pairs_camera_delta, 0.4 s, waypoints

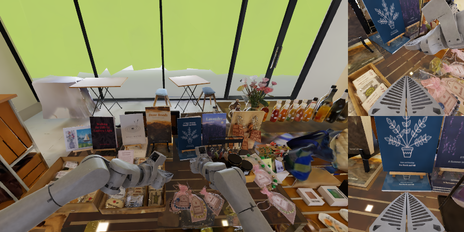R 115 267 843, -13 16 98, 98 -10 15, 0. L -17 294 693, 47 35 81, 75 33 -58, 0. Base. Camera 674, 0 -87 -50

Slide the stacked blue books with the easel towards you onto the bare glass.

R: position x=-1 y=-1 z=+4 rotation rx=+0.0 ry=+0.0 rz=+0.1
